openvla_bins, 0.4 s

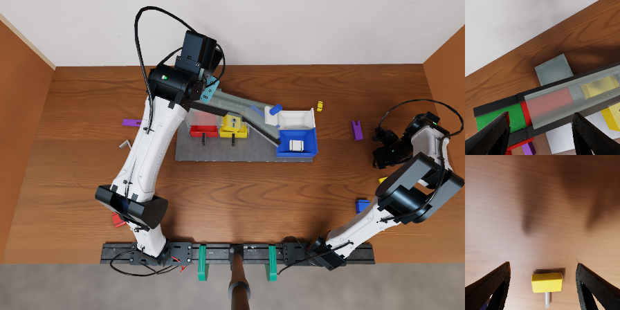R 543 31 879, 9 39 92, 98 -20 -2, 58. L -93 -207 673, -3 -35 94, 87 45 20, 55. Camera 891, -1 -32 -95

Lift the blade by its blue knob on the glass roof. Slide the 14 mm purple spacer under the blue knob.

121 116 130 161 124 132 170 158 129 143 125 149 155 143
